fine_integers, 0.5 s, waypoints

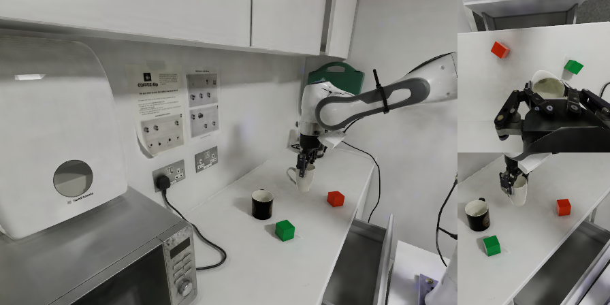R 504 -11 197, 1 -2 -100, 2 100 -2, 71. Camera 238 785 585, 60 -72 -35, -77 -63 -1
50411,-1063,19722,324,31284,-357,7123

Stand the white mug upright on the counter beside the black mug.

62133,17781,17999,4800,31065,14,3086
